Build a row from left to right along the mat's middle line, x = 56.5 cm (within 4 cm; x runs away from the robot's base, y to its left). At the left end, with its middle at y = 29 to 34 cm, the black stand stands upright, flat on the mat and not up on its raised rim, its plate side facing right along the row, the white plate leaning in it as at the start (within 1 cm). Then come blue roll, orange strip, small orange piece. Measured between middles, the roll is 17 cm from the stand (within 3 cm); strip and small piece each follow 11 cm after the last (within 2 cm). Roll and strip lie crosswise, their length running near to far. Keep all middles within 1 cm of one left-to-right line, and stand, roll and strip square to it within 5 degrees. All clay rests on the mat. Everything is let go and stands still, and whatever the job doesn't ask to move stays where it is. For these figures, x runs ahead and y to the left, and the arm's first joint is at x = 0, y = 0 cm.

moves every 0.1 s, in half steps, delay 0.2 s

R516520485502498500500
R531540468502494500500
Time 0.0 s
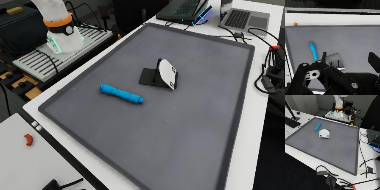C551 R463511402494599490557512582088e358452455

R538550463502492500500
R543560452504490499500
R545564446504486499500
R548566439504484497500
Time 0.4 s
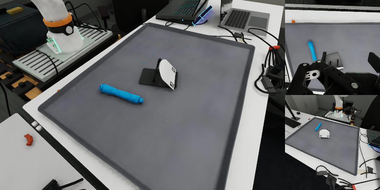C551 R467516399495599491556511582088e360450453

R534548452502488500500
R534550450502488500500
R538552447502486500500
R544558440502484498500
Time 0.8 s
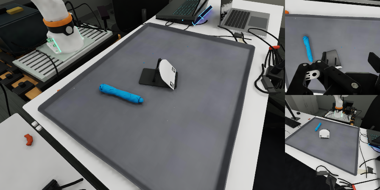C551 R474526393497600494551507586088e368445448

R532546450502488500500
R534550448502488500500
R539552445502486500500
R546558439502484498500
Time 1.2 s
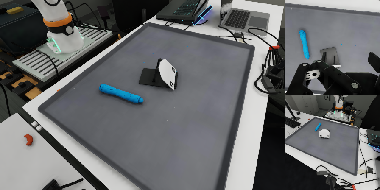C551 R480534387498600496546505589088e376441442

R538544449502488500500
R540546447502486500500
R545546442502486500500
R552554436502484500500
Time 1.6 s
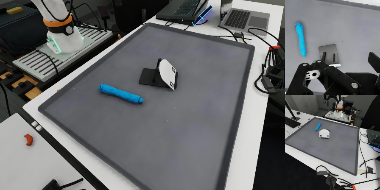C551 R485542382499600497542503591088e383439437

R542542446502488500500
R543546444502486502500
R547550441502486500500
R554556436504484499500
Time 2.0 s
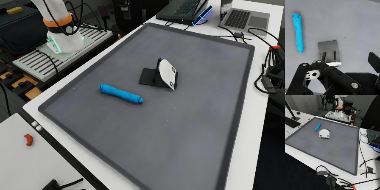C551 R491549376500600499537501593088e393438431

R542544448502488500500
R545548446504486499500
R549552445504486499500
R553554442504486499500
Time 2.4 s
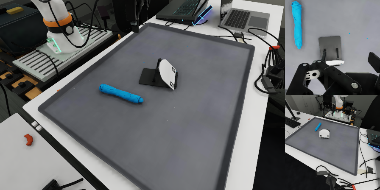C551 R496557370500600501531499595088e403438424

R546546451504488499500
R543542456506490497500
R540536461506492497500
R536530463504492497500
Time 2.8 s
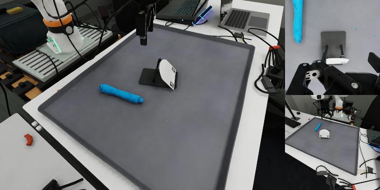C551 R502565364500600502526498597088e412441417

R531526468504494497500
R528520473504494497500
R524516476503496495500
R523514478503496495500
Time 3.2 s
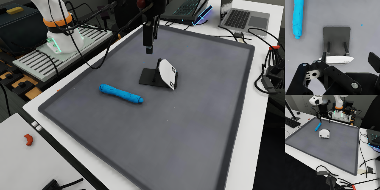C551 R506570360499600503523497597088e418443413

R521512478
R519512479
R519512481
R515508483
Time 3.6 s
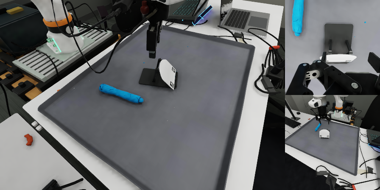C551 R508572358499600504522497597088e421444411

R512504486
R510500488
R509498490
R505498493
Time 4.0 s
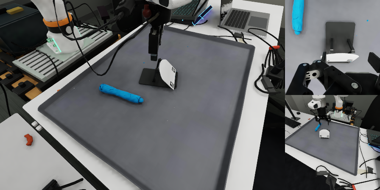C551 R509574357500600504522496598088e423445409

R503500495
hold
hold
hold
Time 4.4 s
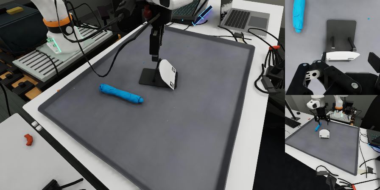C551 R510573356501600504521495598088e423446409

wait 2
R500528502
R501556504
R501580506
R497596509
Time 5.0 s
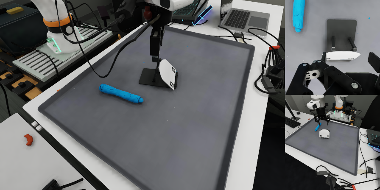C551 R510574355501600504521495598088e424446408

R498590511
R498578513
R498548513
R498522511
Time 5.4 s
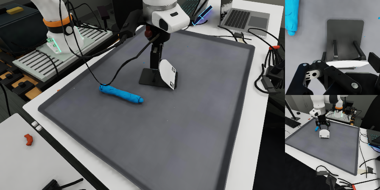C551 R510589355501600504522495598088e430450404

R498504511
R500496510
R500494510
R498494511
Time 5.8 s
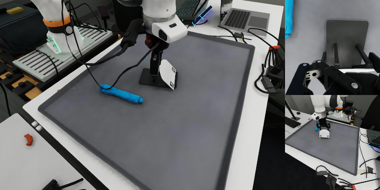C551 R510593356501600505521495598088e433452402

R497496509500500500460
R495496507500500500460
R495496505500502500460
R495496505500502500460
R495496505500502500460
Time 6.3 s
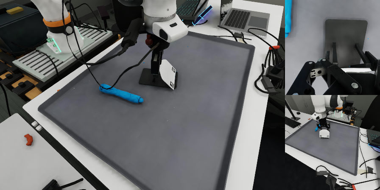C551 R511593356501600505521495598072e433452402

R496496503500500500460
R498496502500500500460
hold
hold
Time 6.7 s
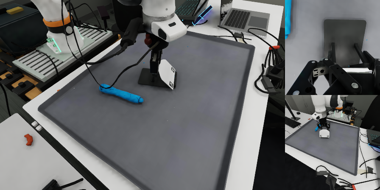C551 R510592357501600505521495598069e432452403

hold
hold
R502460498
R502420498
R500424498
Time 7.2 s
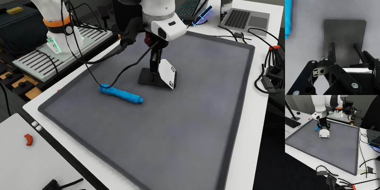C551 R510591357501600505521495598069e431451404

R496442501
R492470503
R490494504
R494504501
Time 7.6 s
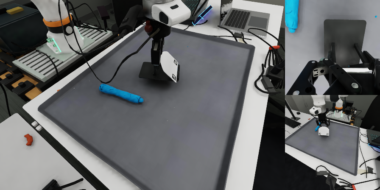C551 R511582356503600504521496598069e427448406

R498506498
R501504496
R503504495
R503504495
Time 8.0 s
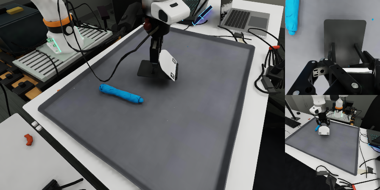C551 R510582357501600505521495598069e427448407

R503504495
R503502495
R505500493
R505500493
R503500495
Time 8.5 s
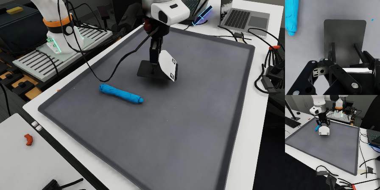C551 R510582357501600505521495598069e427448406

hold
hold
hold
hold
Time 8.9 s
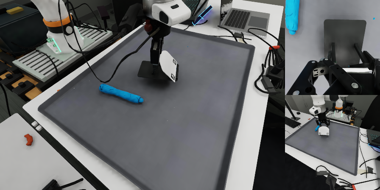C551 R510582356501600505521495598069e427448406

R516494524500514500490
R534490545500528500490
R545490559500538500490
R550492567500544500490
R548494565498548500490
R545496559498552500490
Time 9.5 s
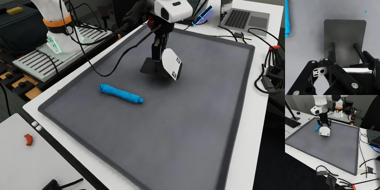C551 R515581363502600505538495592069e428448408

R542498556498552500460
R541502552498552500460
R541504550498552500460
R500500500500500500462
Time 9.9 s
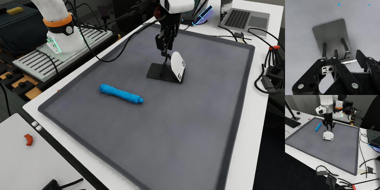C551 R522580372503600505562494578038e430448410

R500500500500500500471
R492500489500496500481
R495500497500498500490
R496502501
